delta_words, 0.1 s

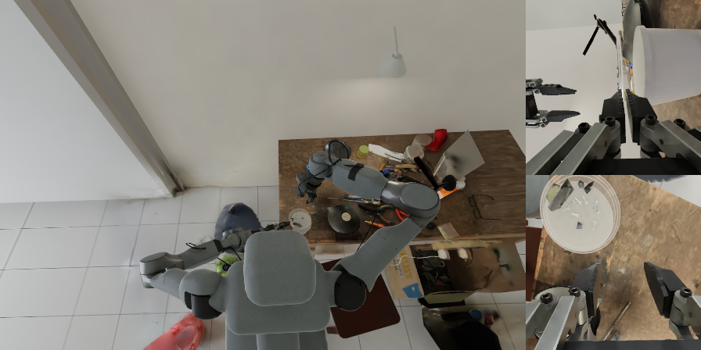R 178 1167 517, -7 100 -2, -36 -1 93, 43. L 97 1255 428, 93 1 37, -1 100 0, 4. Camera 1354, -2 87 49, 100 2 0

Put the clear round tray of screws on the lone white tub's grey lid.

R right 0 tipaway 0 close 1 L right 3 down 2 near 9 tipaway 0 close 4
